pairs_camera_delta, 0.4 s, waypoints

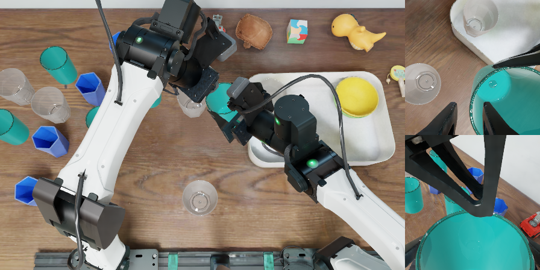R 45 -73 712, -69 -50 52, 64 -75 13, 73. L 15 -106 703, 46 9 88, 65 64 -41, 22. Camera 906, 1 -32 -95

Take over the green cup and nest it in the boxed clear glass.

R: position x=+48 y=-31 z=+22 rotation rx=-0.4 ry=-3.8 rz=+1.2 grip=-13 | L: position x=-37 y=-33 z=+43 rotation rx=-0.3 ry=-7.8 rz=-12.5 grip=+1
